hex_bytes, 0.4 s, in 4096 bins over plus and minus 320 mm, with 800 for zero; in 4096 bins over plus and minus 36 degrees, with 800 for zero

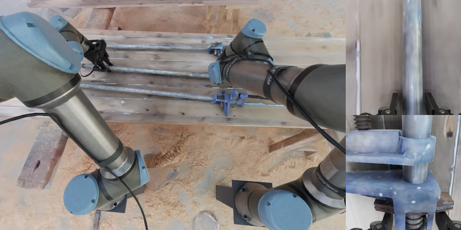R 183 730 498, -26 97 3, -13 -1 -99, 58. L -387 740 579, 29 96 5, -13 9 -99, 37. Camera 758, -4 93 36, 100 4 0

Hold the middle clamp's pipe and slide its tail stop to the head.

7AA8026BC80080080056C8587E36BD7F78057FD818
